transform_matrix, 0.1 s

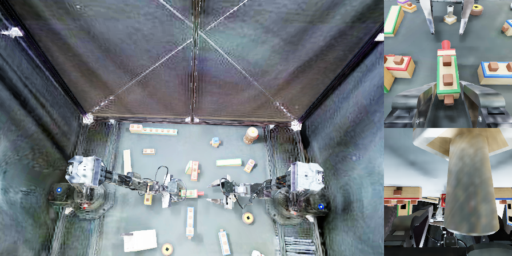R 26 -99 55, 1 91 -42, -100 1 0, 52. L 23 31 33, 0 -82 -57, -100 -1 0, 31. Camera -220 6 1246, 44 0 -90, 3 -100 2
right matrix: -0.003 -1.000 0.006 0.026 -0.423 0.007 0.906 -0.099 -0.906 0.000 -0.423 0.055; gripper: 0.052
left matrix: 0.003 -1.000 0.004 0.023 -0.571 -0.005 -0.821 0.031 0.821 0.000 -0.571 0.033; gripper: 0.031

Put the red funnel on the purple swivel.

right matrix: -0.001 -1.000 0.006 0.027 -0.418 0.006 0.908 -0.102 -0.908 -0.001 -0.418 0.056; gripper: 0.051
left matrix: -0.002 -1.000 -0.002 0.022 -0.581 0.003 -0.814 0.034 0.814 0.000 -0.581 0.024; gripper: 0.000
